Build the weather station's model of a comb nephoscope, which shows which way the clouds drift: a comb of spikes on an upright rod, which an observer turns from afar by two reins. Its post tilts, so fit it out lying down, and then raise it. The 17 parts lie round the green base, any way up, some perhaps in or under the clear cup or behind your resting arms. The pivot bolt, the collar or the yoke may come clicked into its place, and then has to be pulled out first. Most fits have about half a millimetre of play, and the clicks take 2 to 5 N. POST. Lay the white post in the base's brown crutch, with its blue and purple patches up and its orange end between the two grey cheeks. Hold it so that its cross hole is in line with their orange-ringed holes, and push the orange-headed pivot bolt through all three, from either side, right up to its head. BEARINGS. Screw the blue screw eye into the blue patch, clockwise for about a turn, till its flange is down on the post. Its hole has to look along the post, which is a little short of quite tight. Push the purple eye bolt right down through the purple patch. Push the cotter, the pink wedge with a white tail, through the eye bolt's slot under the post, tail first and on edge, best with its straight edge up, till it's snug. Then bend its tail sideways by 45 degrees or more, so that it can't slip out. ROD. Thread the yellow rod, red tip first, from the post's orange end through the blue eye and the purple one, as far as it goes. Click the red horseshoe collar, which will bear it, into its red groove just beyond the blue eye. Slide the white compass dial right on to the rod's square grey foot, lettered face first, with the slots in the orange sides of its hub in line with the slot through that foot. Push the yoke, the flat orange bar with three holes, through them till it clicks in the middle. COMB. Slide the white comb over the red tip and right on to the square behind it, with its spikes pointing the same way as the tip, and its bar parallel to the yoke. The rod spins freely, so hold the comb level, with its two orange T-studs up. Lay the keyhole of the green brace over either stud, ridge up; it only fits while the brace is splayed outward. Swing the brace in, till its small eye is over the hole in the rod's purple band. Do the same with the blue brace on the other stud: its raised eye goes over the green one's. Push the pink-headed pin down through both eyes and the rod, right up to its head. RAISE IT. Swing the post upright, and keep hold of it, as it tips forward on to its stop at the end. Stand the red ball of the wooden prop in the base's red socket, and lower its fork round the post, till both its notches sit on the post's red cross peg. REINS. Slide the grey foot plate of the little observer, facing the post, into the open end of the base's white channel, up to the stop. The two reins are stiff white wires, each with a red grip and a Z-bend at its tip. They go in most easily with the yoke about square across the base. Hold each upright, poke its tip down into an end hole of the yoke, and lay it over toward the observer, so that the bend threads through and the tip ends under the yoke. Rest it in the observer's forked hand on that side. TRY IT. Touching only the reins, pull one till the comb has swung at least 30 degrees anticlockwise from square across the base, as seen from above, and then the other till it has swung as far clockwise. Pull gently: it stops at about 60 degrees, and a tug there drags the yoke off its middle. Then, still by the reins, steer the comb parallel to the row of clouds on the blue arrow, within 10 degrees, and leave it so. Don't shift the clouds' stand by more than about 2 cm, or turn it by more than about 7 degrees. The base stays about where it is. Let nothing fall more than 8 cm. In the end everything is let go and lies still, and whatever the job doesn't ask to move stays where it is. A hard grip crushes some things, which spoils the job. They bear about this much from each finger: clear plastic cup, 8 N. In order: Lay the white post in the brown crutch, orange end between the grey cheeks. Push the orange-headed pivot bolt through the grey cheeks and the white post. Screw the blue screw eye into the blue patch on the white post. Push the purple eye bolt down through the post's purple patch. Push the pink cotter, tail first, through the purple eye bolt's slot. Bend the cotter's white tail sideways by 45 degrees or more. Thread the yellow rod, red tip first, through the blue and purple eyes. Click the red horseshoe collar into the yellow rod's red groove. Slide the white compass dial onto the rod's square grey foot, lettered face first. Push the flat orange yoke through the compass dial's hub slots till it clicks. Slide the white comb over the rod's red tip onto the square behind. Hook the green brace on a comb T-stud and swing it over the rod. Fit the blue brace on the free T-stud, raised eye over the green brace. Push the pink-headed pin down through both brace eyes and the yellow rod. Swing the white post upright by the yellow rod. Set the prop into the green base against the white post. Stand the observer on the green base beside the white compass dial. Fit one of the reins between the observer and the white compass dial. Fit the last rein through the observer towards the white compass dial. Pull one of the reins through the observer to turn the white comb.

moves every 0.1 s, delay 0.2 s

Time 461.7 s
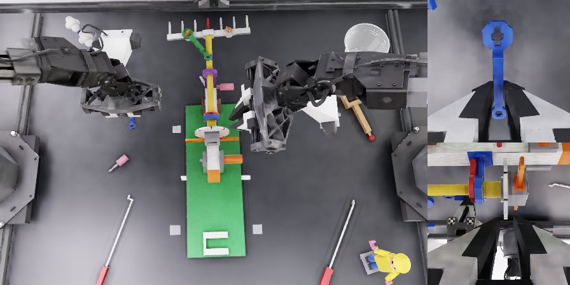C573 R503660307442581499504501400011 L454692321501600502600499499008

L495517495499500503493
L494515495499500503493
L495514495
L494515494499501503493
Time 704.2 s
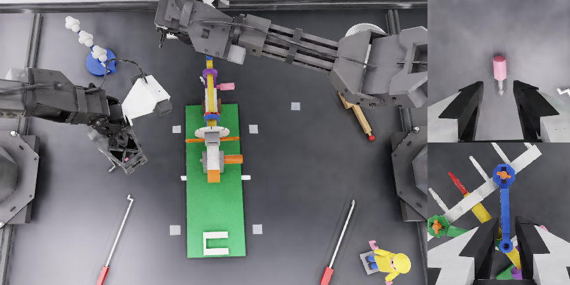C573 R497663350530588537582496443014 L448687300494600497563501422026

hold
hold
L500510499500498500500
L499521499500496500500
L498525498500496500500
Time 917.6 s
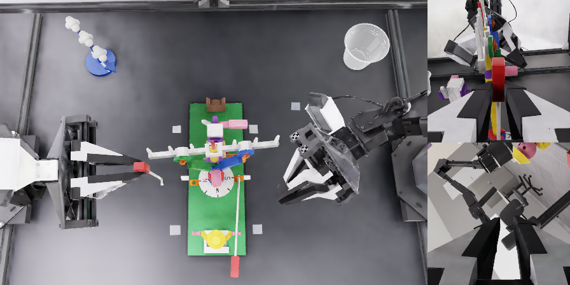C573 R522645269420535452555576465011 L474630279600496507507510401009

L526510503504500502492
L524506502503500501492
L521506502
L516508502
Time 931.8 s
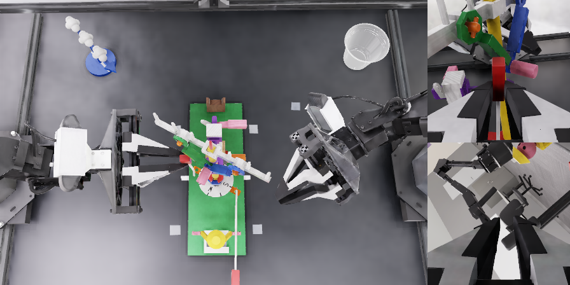C573 R522645269420535452555576465011 L487639284600502505505512401009

hold
hold
hold
hold
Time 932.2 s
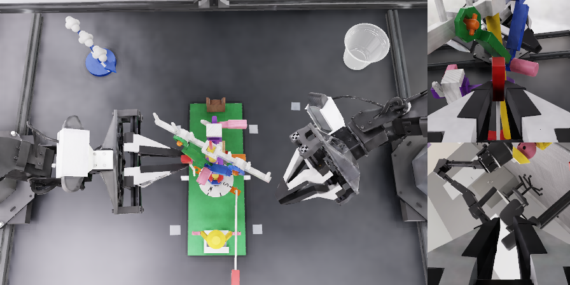C573 R522645269420535452555576465011 L487639284600503506505513401009

L488499498
L477499496501501500492
L479499495
L494499488505502501492
L506501485509502502492
L510500483509503501492
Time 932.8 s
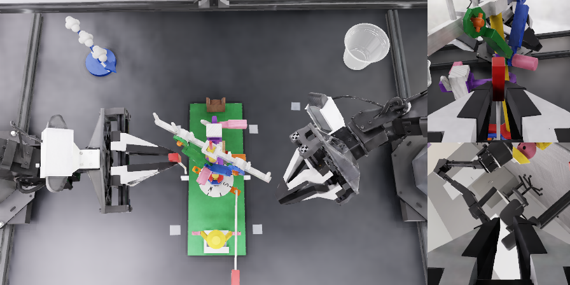C573 R522645269420535452555576465011 L483638284600502506506515401009

L510498485507503500492
L508498489505502500492
L506501492504501500492
L504505494
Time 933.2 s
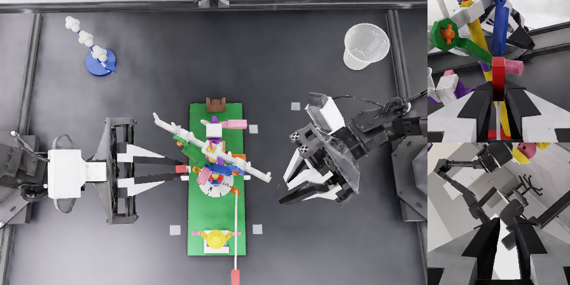C573 R522645269420535452555576465011 L486638281600503505504526403009

L503506495502501500492
L503507496
L503507496502502499492
L502504496
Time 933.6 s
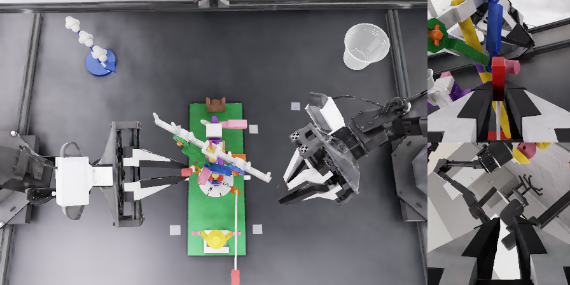C573 R522645269420535452555576465011 L487640280600504505504529404009

L500501498
L499501498
hold
hold
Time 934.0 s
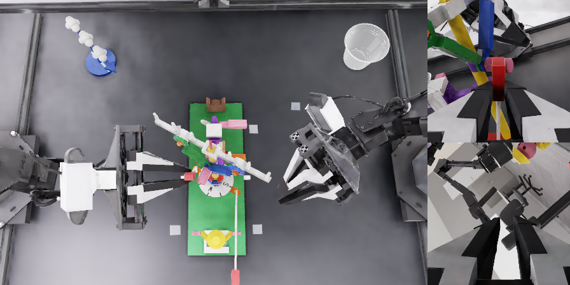C573 R522645269420535452555576465011 L488641279600503504503531405009

hold
L499501499
hold
hold
hold
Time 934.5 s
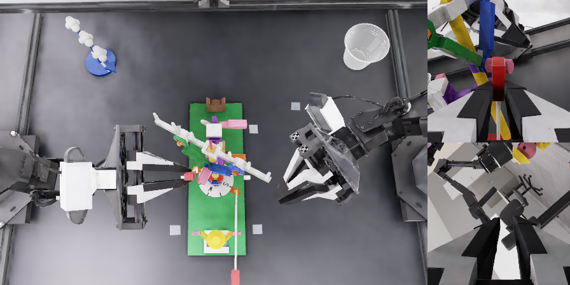C573 R522645269420535452555576465011 L488641279600502504503530405009

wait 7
L499500500
L498500500501501500492
hold
hold
L500498501
L500497502
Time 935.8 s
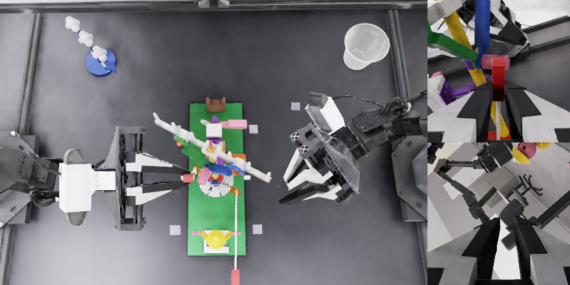C573 R522645269420535452555576465011 L488642279600503502501531405009

L500499502
L500498501
hold
hold
hold
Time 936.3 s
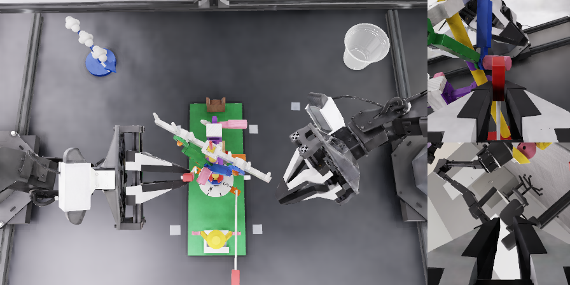C573 R522645269420535452555576465011 L488641279600503502502531405009

hold
L500502500
L500503501
L500505502
L500506503
L500508502
L500509502
L500510501
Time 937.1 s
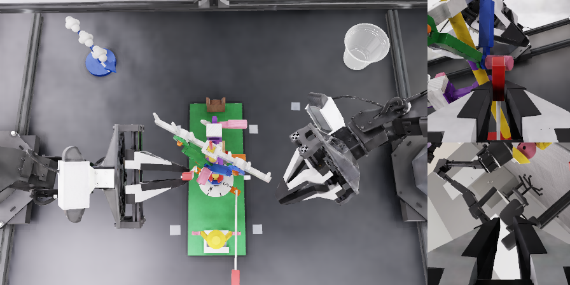C573 R522645269420535452555576465011 L487641280600502502502531405009

L500509502
L501508501
L501507501
L500506500
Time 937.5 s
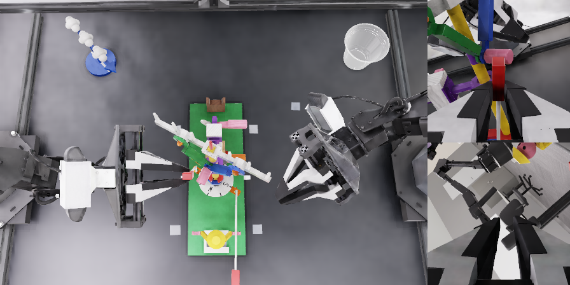C573 R522645269420535452555576465011 L487643280600502502502531405009

L499506501
L499506501
L500505501
L500505500
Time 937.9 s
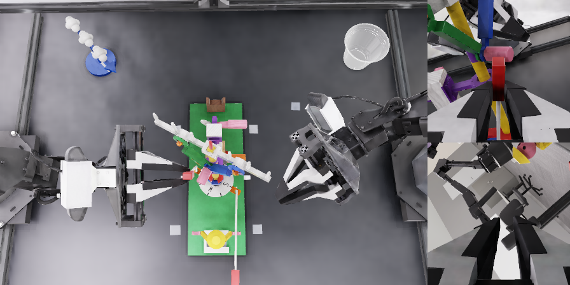C573 R522645269420535452555576465011 L487643280600502502502531405009

L500505500
L500504500
L500503500
hold
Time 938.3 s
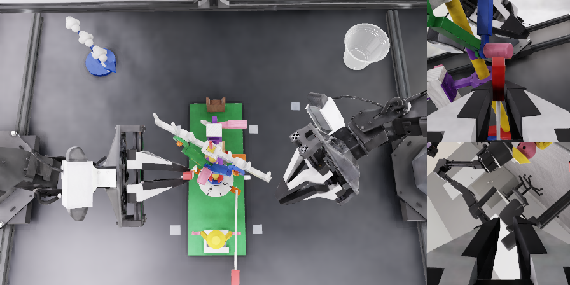C573 R522645269420535452555576465011 L487644280600502502502531405009

hold
hold
hold
L501502493506500501492
L502505485511499501492
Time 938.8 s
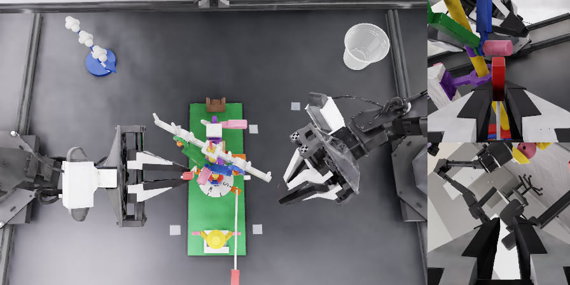C573 R522645269420535452555576465011 L487645280600502503502531405009

L502508477515499501492
L502509476516499501492
L502510477516500501492
L501511478516500501492
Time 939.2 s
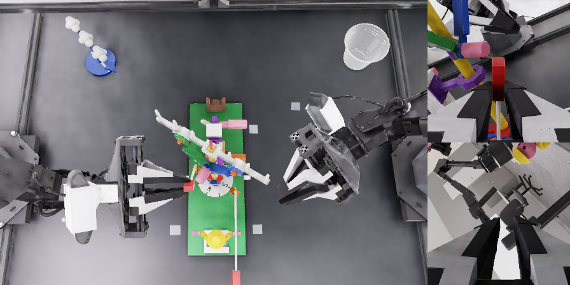C573 R522645269420535452555576465011 L488647276600503504503545411009

L501512479516500500492
L501513479516500500492
L501513481516500500492
L501514481515500501492
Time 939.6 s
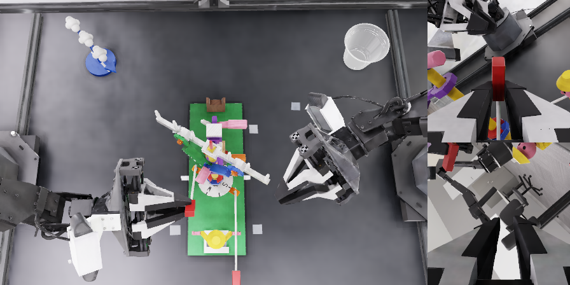C573 R522645269420535452555576465011 L488651269600502505502563423009

L501515482515499501492
L501516482516499500492
L501517483516500500492
L501519483517500500492
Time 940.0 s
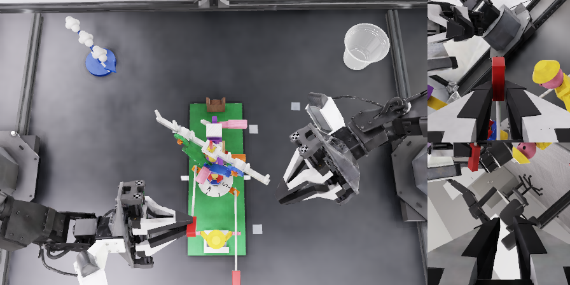C573 R522645269420535452555576465011 L488656264600502506502578438009

L501519485516500500492
L501516487514500500492
L501513489512500500492
L500506493507500499492
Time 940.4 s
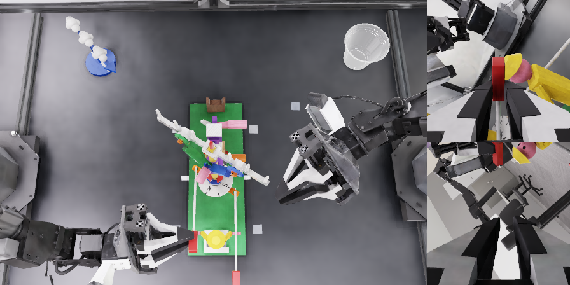C573 R522645269420535452555576465011 L488663259600501506502590457009

L501504494505500499492
L501504494505500499492
L501505494506500499492
L500504494505500499492
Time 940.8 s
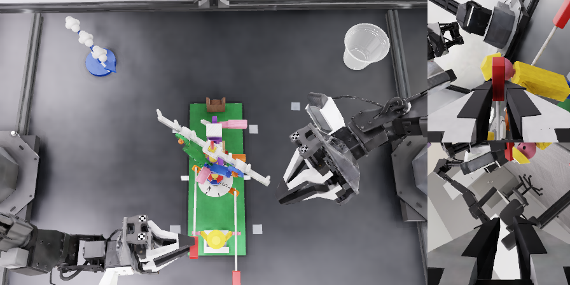C573 R522645269420535452555576465011 L488667257600501506502594466009

L500504494505501500492
L500505494505501500492
L500503494504500499492
L500500495
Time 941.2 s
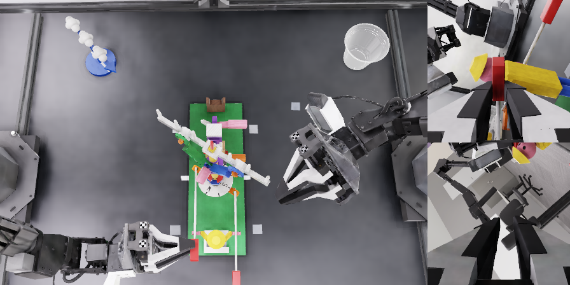C573 R522645269420535452555576465011 L488670257600500506501596474009

L500498495
L500498496
L500497496
L500497496
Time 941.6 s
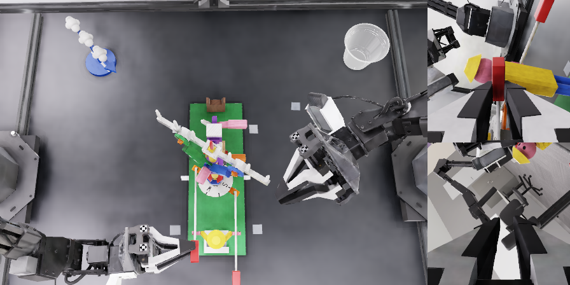C573 R522645269420535452555576465011 L488671256600499507502597477009

L500498497
L500497497
L500498498
L501498498
L501498498
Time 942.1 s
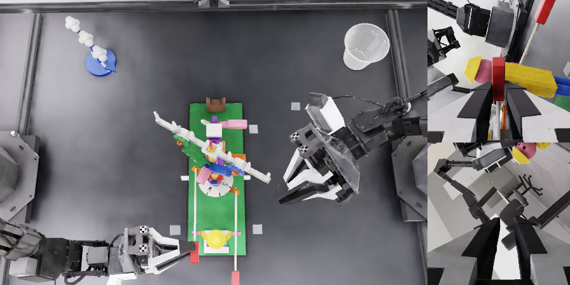C573 R522645269420535452555576465011 L488670256600499507502597476009

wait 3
L500505498505500500492
L500510497510500500492
L500512497509499500492
L500513498508499501492
L500512499508500501492
L500513500508500501492
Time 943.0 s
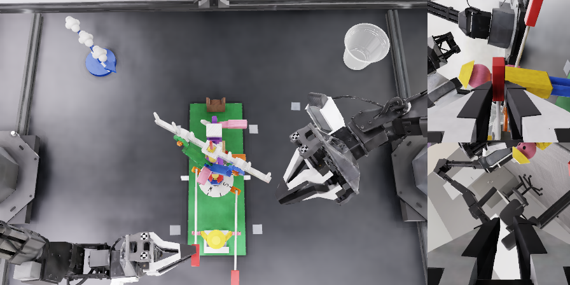C573 R522645269420535452555576465011 L488672255600498507503599485009

L499512500506500500492
L499511499506500500492
L499511500507499500492
L499511499507500501492
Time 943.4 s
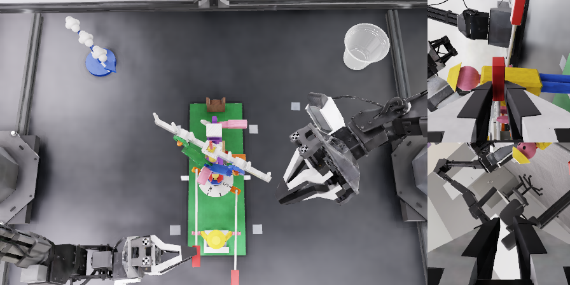C573 R522645269420535452555576465011 L488675254600498507502600493009

L499508500504500501492
L500506501
L500504500
L499504501
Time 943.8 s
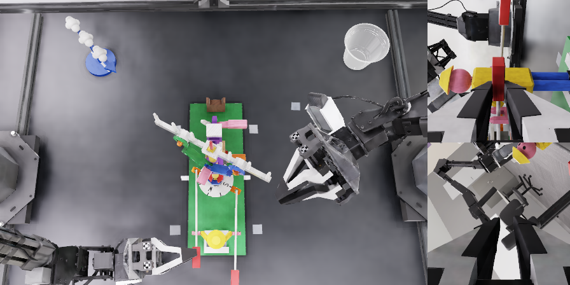C573 R522645269420535452555576465011 L488677254600498507502600498009

L499504501
L499504501
L499503501
L499502501
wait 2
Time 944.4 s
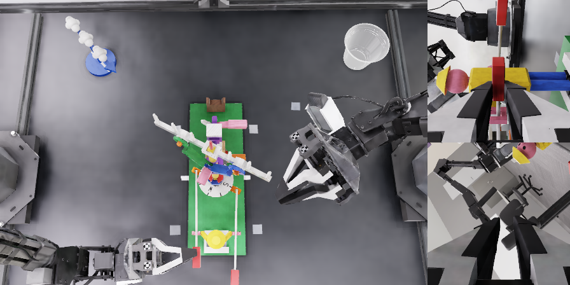C573 R522645269420535452555576465011 L488678254600498507502600499009

hold
R502512505508501498488
R503525511514501495488
R505532515520501494500
R506535518522501493500
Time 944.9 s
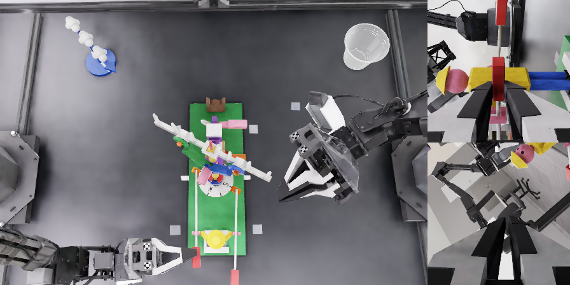C573 R522647270420538454555577468001 L488678254600498507502600499009

R507534519523501493500
R507533520523500494500
R508530520523499495500
R507527521524499495500
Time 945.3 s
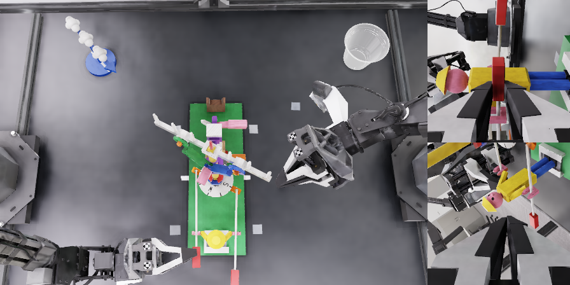C573 R523658277422554468560579487000 L488678254600498507502600499009

R507523522524499496500
R507521522524499496500
R506518522524498497500
R505515522524498498500
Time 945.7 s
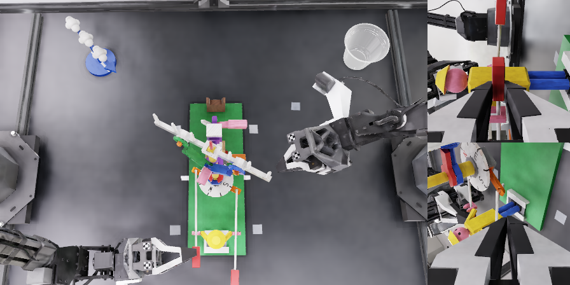C573 R525666285425564485564577508000 L488678254600498507502600499009

R504511523524497499500
R503508522525497499500
R502505521525497500500
R501503520524496501500
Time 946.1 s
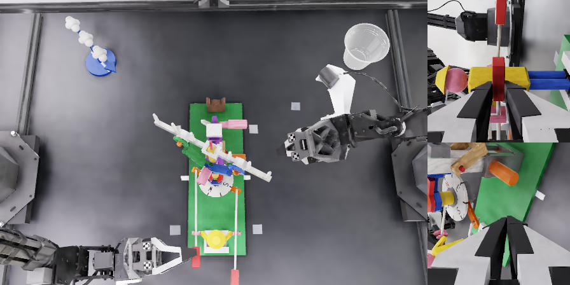C573 R526670294426567503564570530000 L488678254600498507502600499009

R500500518524496501500
R499497517524495502500
R497494514524494503500
R496492512524494504500
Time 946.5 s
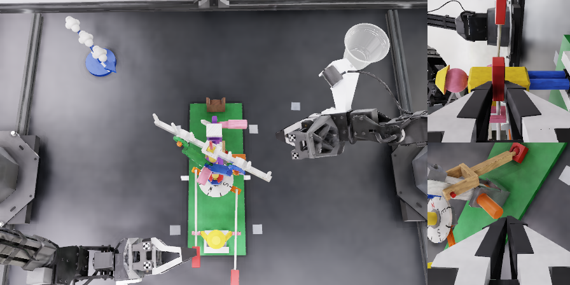C573 R526671302424562519562560551000 L488678254600498507502600499009

R495488510523494505500
R494487507523493506500
R494486505523492506500
R493484502522492507500
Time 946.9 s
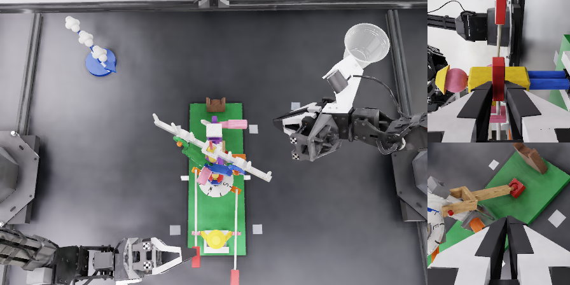C573 R525667307419551530555546569000 L488678254600498507502600499009

R492481498522491508500
R492480495522490508500
R492479491521489509500
R492479489521489509500
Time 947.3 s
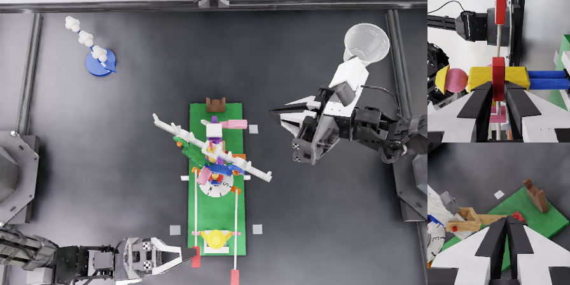C573 R522662309413535534545531584000 L488678254600498507502600499009

R493479484520489510500
R494478481519488511500
R495478477518487512500
R495478475518487512500
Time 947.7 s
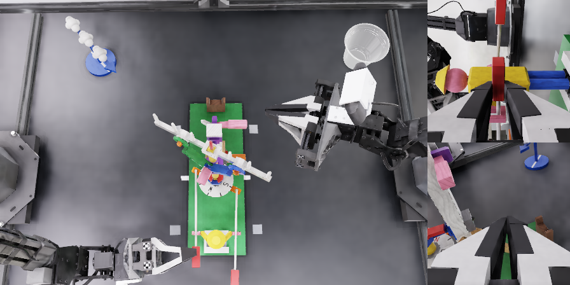C573 R519654307406517530532514594000 L488678254600498507502600499009

R493486480512491508500
R492494487506494504500
R491497492502497502500
R489495495501498502500
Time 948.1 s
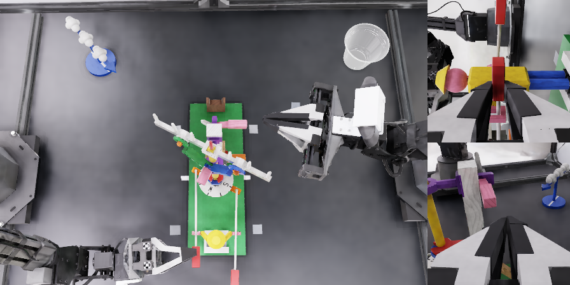C573 R517649301402503520520500598000 L488678254600498507502600499009

R489495495
R489495495501498502500
R491495495501498502500
R494495495501498502500
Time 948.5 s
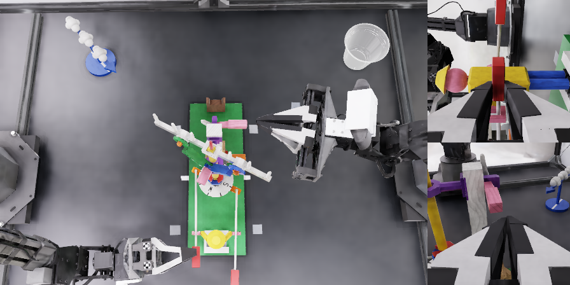C573 R514648301402502519519499598000 L488678254600498507502600499009

R497495495
R498496496
R498495496
R498496496
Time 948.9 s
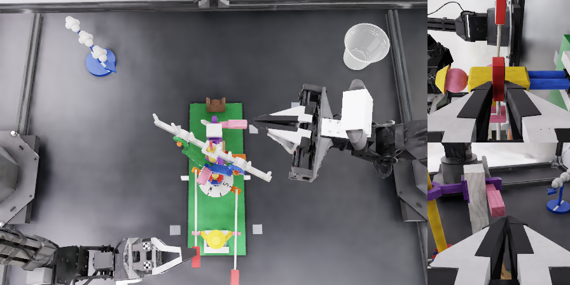C573 R513648300402502519519499598000 L488678254600498507502600499009

R498497496
R499497497
R499499498
hold
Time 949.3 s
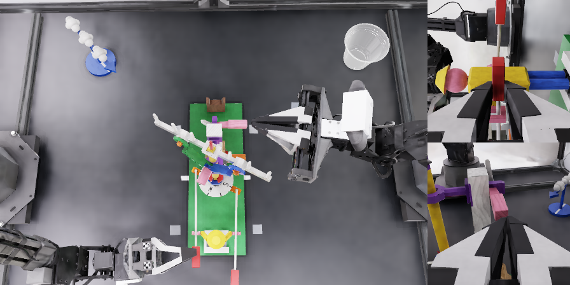C573 R513648300402501518518499598000 L488678254600498507502600499009

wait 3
R498501500
R496500500
R496500500
R496500500
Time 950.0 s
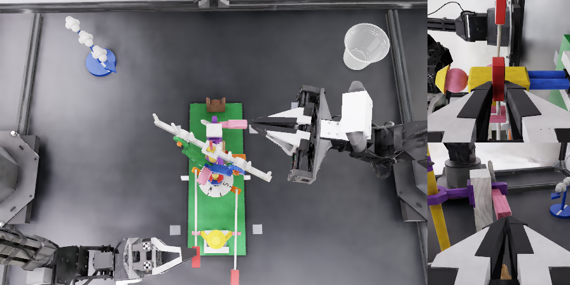C573 R512647299402500517517498598000 L488678254600498507502600499009

R496500500
R496500500
R497500501
R497500500
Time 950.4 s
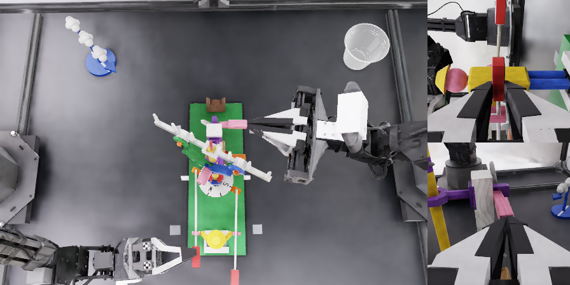C573 R511648299401500517517498599000 L488678254600498507502600499009

R497500501
R496499501
R498498501
R498499501
